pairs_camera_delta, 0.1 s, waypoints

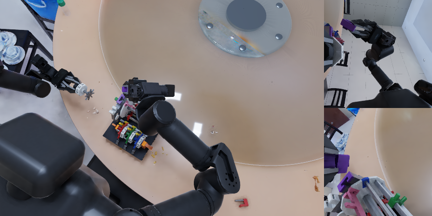R -143 -76 811, -54 -11 83, -2 99 12, 22. L -367 -90 857, 83 39 -40, -52 81 -27, 26. Camera 1010, 0 -30 -95

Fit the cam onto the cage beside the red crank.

R: position x=-11 y=+8 z=-8 rotation rx=-7.0 ry=-4.1 rz=+11.0 grip=-22 | L: position x=+0 y=+0 z=+0 rotation rx=-0.1 ry=-0.3 rz=+0.0 grip=-26
